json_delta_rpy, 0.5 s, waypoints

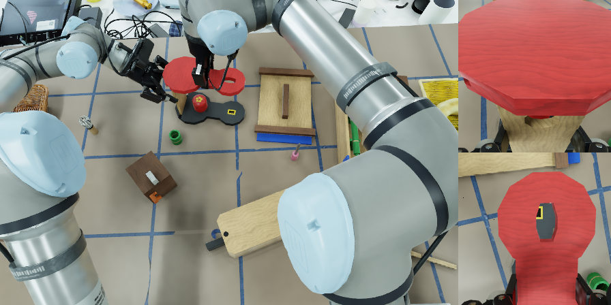R 694 70 174, 0 3 -100, -97 23 1, 57. L 717 169 87, -17 -74 -65, -98 22 0, 64. Camera 174 -3 817, 41 3 -91, -3 -100 -4

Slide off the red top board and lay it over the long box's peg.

{"right": {"position": {"x": 1.9, "y": -0.9, "z": 6.8}, "rotation": {"roll": -2.3, "pitch": 0.3, "yaw": 0.8}, "grip": 0.19}, "left": {"position": {"x": 0.0, "y": -0.2, "z": 0.1}, "grip": 0.27}}
